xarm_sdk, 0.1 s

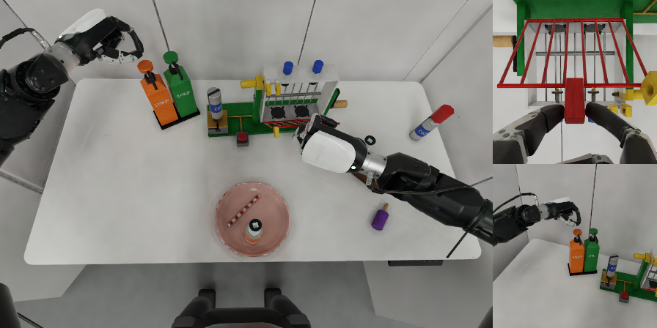R 476 -169 194, 95 6 -32, -6 100 1, 17, tips 6 130 182, 8 170 176, 0 118 110, -25 125 117, -49 124 113. L 637 227 255, 16 -63 -76, 94 -15 32, 0, tips 1 146 180, 3 157 179, 10 119 114, 34 124 118, 58 125 113. Camera 151 2 717, 40 -3 -92, -2 -100 3
right.set_servo_cartesian([475.5, -168.8, 194.0, 179.1, 71.5, -177.4])
right.set_gripper_position(148)
right.move_thumb(6.3, 129.7, 181.7)
right.move_index(7.8, 169.6, 176.4)
right.move_middle(0.3, 117.5, 110.1)
right.move_ring(-24.8, 124.8, 116.8)
right.move_little(-48.8, 123.8, 113.4)
left.set_servo_cartesian([637.3, 227.0, 254.9, 157.2, 34.2, 67.8])
left.set_gripper_position(0)
left.move_thumb(0.7, 145.5, 179.9)
left.move_index(2.6, 156.9, 179.0)
left.move_middle(9.7, 119.3, 113.6)
left.move_ring(34.5, 124.1, 117.9)
left.move_little(58.3, 125.3, 112.7)

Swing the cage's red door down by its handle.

right.set_servo_cartesian([445.0, -171.1, 161.7, 179.9, 70.4, -176.6])
right.set_gripper_position(33)
right.move_thumb(6.2, 129.3, 181.8)
right.move_index(7.9, 169.1, 176.2)
left.set_servo_cartesian([637.3, 227.0, 254.9, 157.3, 34.2, 67.8])
left.move_thumb(0.8, 145.2, 180.1)
left.move_index(2.5, 156.4, 178.8)
